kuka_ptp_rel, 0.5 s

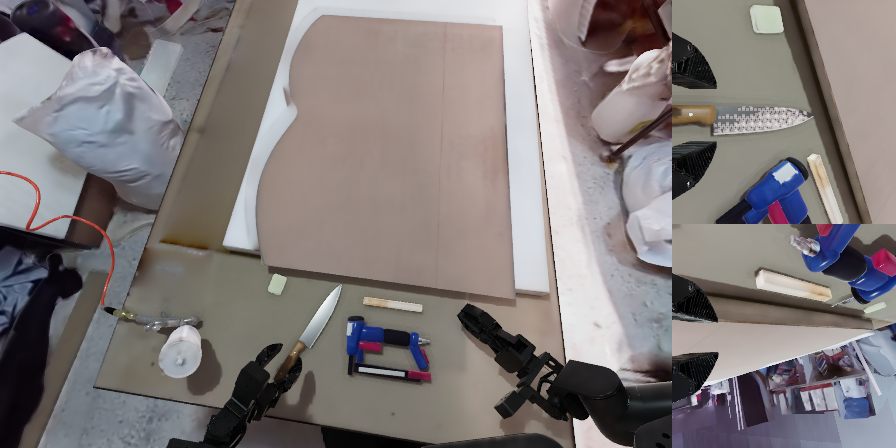R joints -48 -85 127 -136 27 30 -54, 266 -205 93, 86 48 -18, 26 -10 96, 27. L joints 59 47 35 -151 31 43 -28, 270 246 93, 47 -49 -73, -73 -69 -1, 48. Camera 229 94 948, 38 -5 -92, -23 -97 -5

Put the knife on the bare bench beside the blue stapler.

END
